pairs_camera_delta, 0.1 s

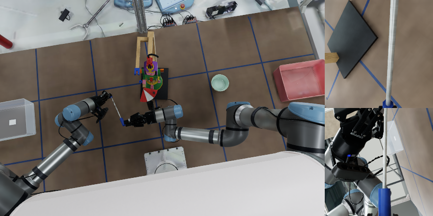R -203 86 1133, -97 22 -2, 10 51 86, 31. L -330 -74 1234, 39 -33 86, -55 66 51, 13. Camera 1347, -1 -18 -98

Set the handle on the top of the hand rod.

R: position x=-6 y=+3 z=+0 rotation rx=+0.0 ry=+0.1 rz=-0.2 grip=+1 | L: position x=+0 y=+0 z=+0 grip=-13
